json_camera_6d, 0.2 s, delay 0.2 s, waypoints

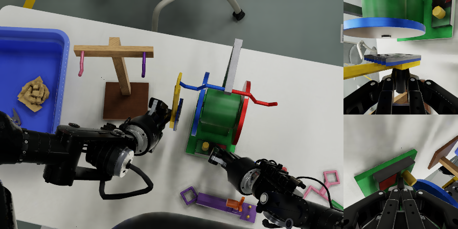R 107 85 1024, -44 -39 81, -79 -27 -56, 0. L -14 2 973, 40 -31 87, -19 90 40, 17. Camera 1034, 0 -36 -93
{"right": {"position": [0.107, 0.085, 1.024], "rotation": [-0.431, 0.883, 0.187, -0.787, -0.265, -0.557], "gripper": 0.000}, "left": {"position": [-0.014, 0.002, 0.973], "rotation": [0.899, 0.323, -0.296, -0.189, 0.895, 0.404], "gripper": 0.017}}

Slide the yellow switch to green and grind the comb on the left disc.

{"right": {"position": [0.101, 0.083, 1.022], "rotation": [-0.428, 0.885, 0.186, -0.780, -0.257, -0.570], "gripper": 0.000}, "left": {"position": [0.006, 0.005, 0.976], "rotation": [0.894, 0.339, -0.293, -0.199, 0.886, 0.419], "gripper": 0.000}}
